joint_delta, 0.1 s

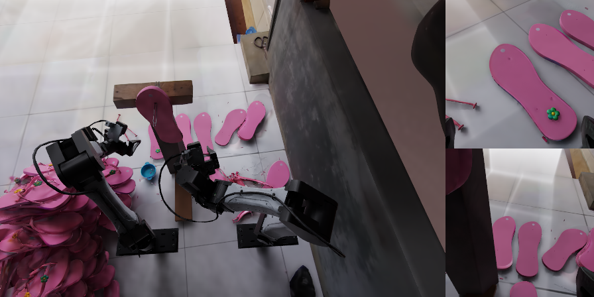R joints 63 74 32 12 48 19, 259 30 341, 92 18 -34, 22 -97 7, 94. L joints 31 124 61 5 48 48, 435 330 175, 69 -44 -57, -53 -85 1, 95. Camera -112 -48 1089, 46 -3 -89, -6 -100 0

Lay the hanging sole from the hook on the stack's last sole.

R593551551637698399501 L500500500500500500501
